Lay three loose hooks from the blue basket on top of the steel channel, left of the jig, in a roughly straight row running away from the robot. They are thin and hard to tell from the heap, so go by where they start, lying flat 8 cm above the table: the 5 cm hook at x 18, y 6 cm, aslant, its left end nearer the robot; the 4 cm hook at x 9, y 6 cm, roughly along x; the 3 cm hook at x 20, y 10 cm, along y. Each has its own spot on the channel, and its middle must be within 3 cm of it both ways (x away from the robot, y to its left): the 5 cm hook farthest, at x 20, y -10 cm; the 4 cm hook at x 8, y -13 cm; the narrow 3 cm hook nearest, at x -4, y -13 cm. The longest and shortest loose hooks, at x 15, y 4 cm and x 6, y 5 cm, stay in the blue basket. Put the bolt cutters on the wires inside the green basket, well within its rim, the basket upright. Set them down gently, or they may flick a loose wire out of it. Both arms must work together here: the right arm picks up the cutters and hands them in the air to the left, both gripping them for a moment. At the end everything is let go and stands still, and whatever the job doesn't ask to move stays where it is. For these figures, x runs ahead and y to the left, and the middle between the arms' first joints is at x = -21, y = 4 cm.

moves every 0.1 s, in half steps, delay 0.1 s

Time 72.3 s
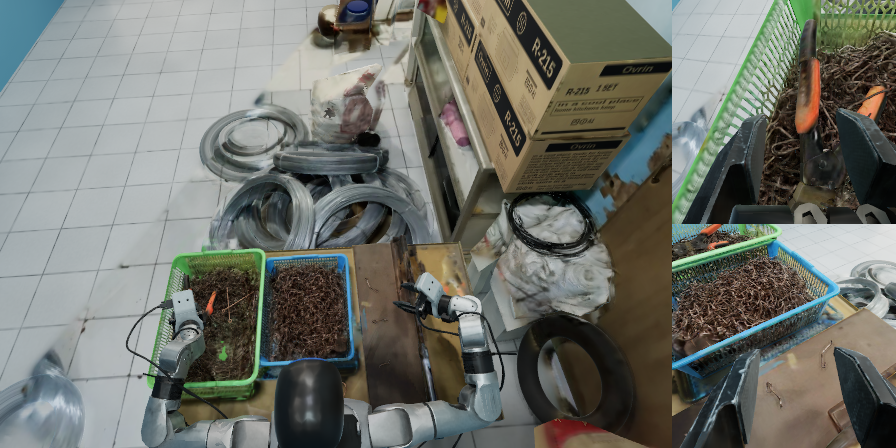C555 R532728351421541545550502587044e568717286 L393744353460555573592522534040e404723277

L504448499513506495500
L503448495513506495500
L503456497512506492500
L503462503511504496500
L501470504508502500500
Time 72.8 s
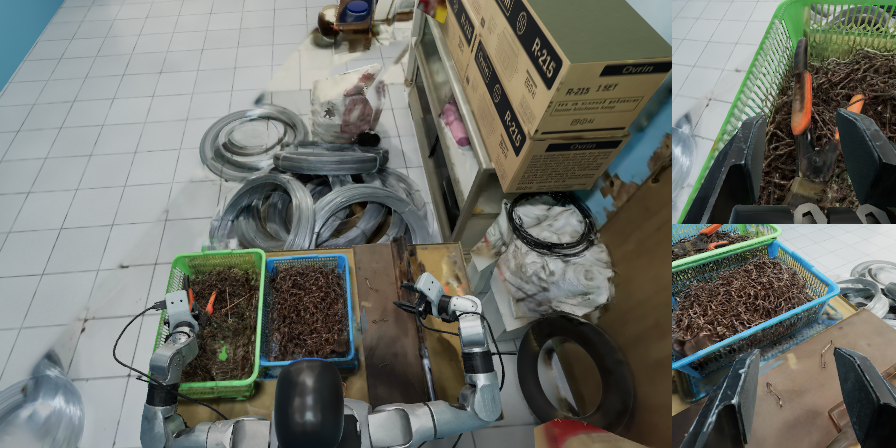C555 R532728351421541545550502587044e568717286 L394739352466554577594516530040e404723275

L499478504506500501500
L499478504508500502500
L497480503508498500500
L499480506508498500500
L499480506506500499500
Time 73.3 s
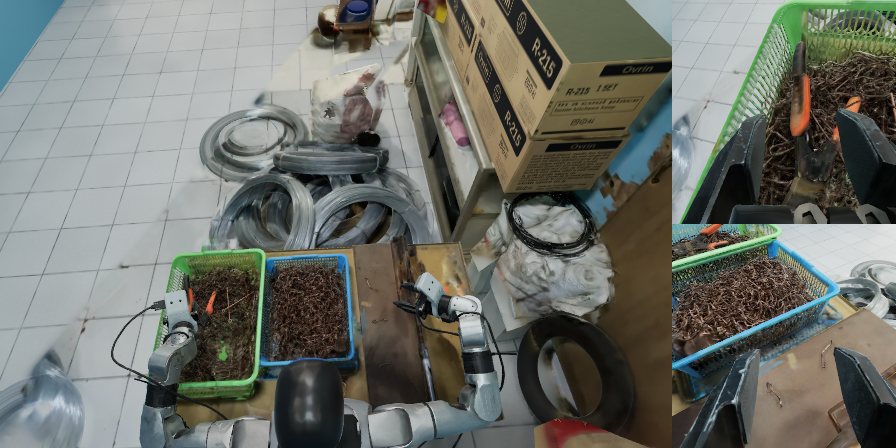C555 R532728351421541545550502587044e568717286 L394738352467553578594515530040e404723275

L499482506506500501500
L499486504
L499484504
L499484504
L499484504
L499484504506500501500
L499484504
L499484504506500499500
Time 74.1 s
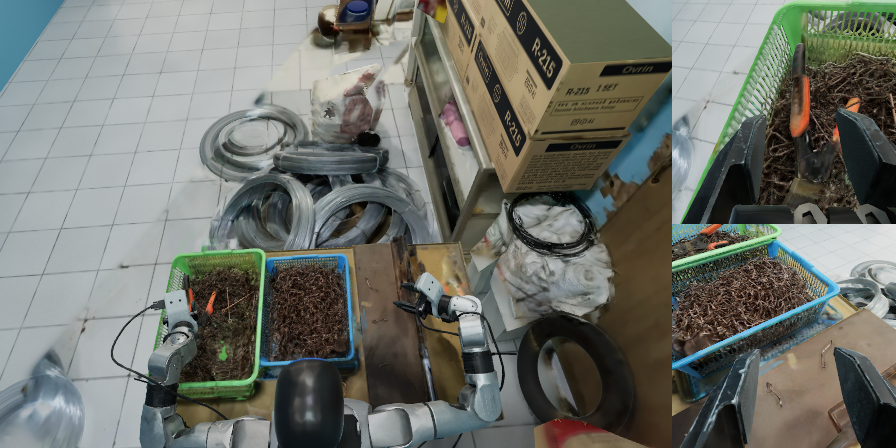C555 R532728351421541545550502587044e568717286 L395738352467553578594515530040e404723275

L499482506506498501500
L497482505506498501500
L497482505506498501500
L497484503506498499500
L499484504506500499500
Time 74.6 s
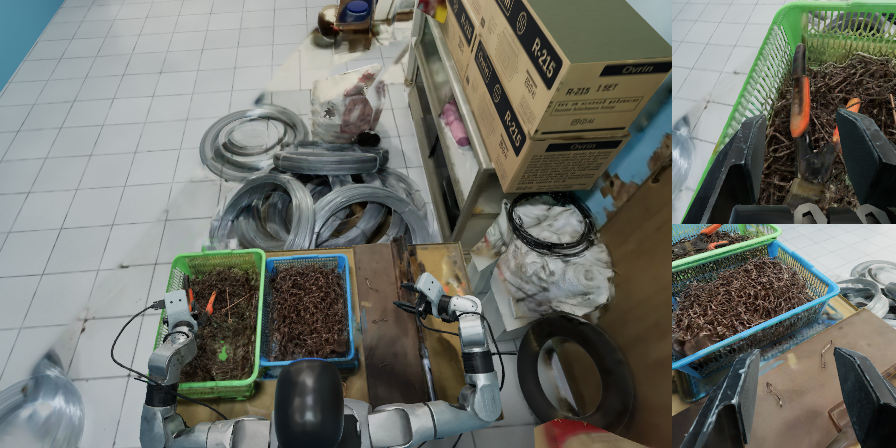C555 R532728351421541545550502587044e568717286 L394737352467553578594515530040e404723275

L499482504506500501500
L499482506506500501500
L499482506506500501500
L499482506506498501500
L497482503506498501500
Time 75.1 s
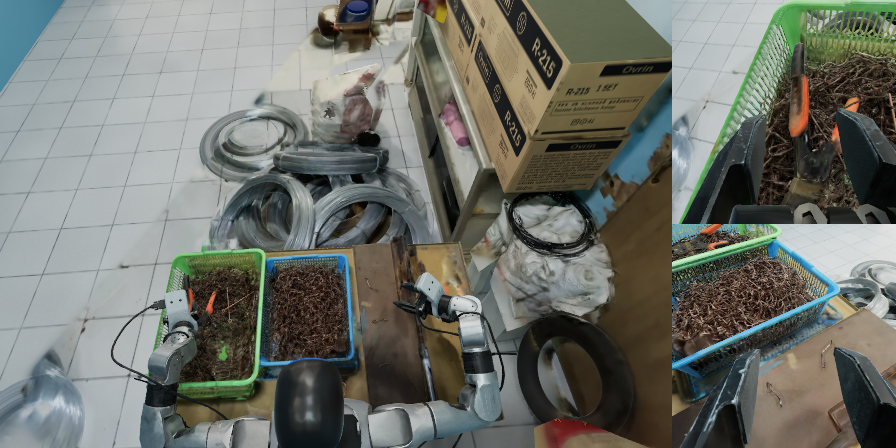C555 R532728351421541545550502587044e568717286 L395738352467554578594515529040e404723275

L497482503506498501500
L497482503508500500500
L499480506508500500500
L499478506508500502500
L499478506508498502500
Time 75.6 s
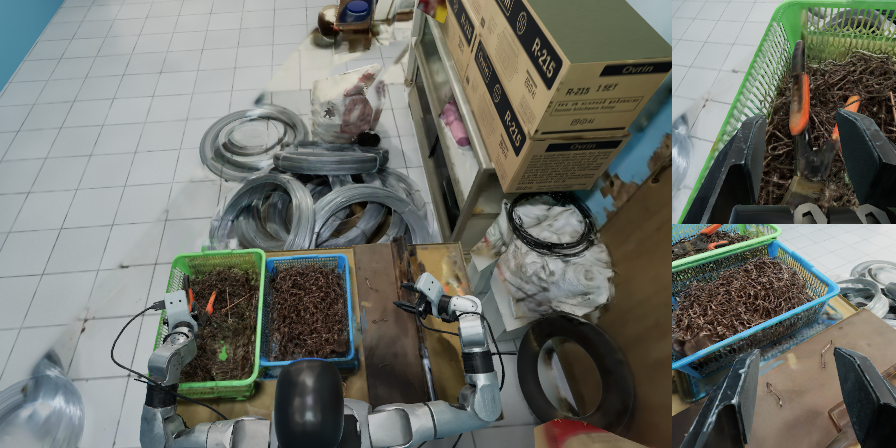C555 R532728351421541545550502587044e568717286 L395738352467554578594514530040e404723275

L497482505506498501500
L499482506506500501500
L499482506506500501500
L499482504506500501500
L497482503506498501500
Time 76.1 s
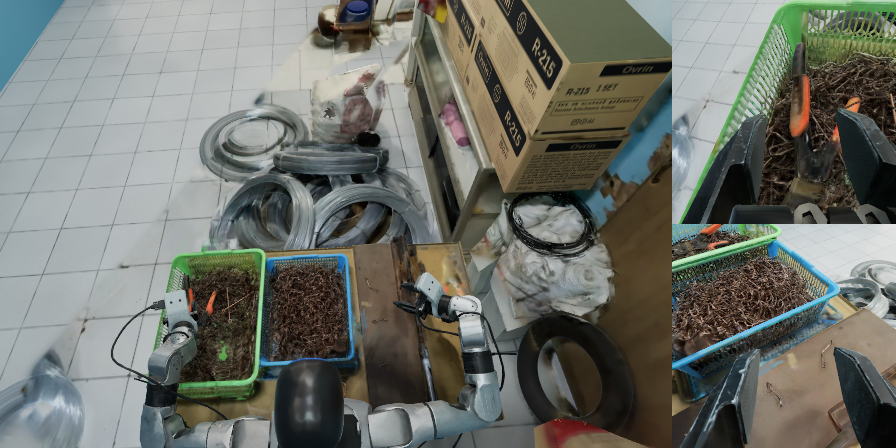C555 R532728351421541545550502587044e568717286 L395738352467554578594515530040e404723275

L499482504506500501500
L497480505506500501500
L499480506506500501500
L497482503506498501500
L497484503506498501500
L497484503506498501500
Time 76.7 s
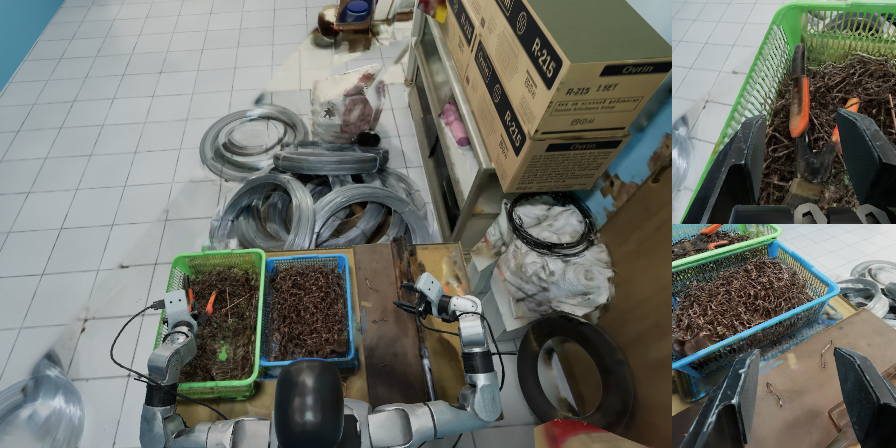C555 R532728351421541545550502587044e568717286 L394737352467554578594515530040e404723275

L499482504506500501500
L499482504506500501500
L499484504506500501500
L501482506508500502500
L501482506508500502500
L499482506508500502500
L497482505506498499500
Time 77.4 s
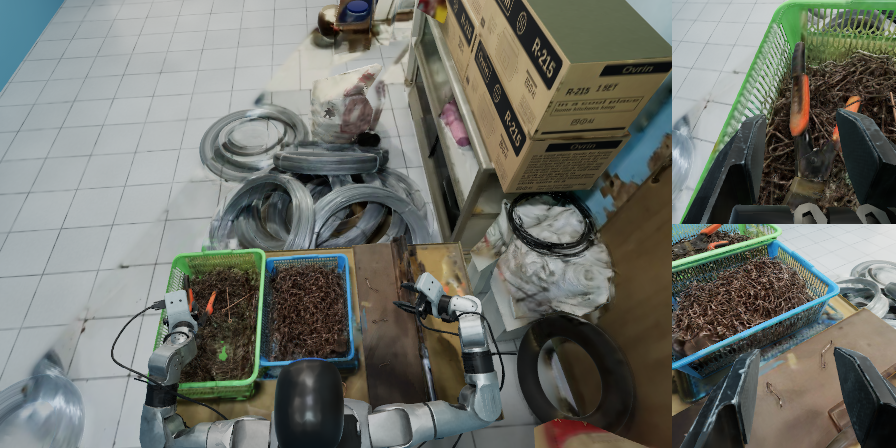C555 R532728351421541545550502587044e568717286 L395738352467554578594515529040e404723275

done
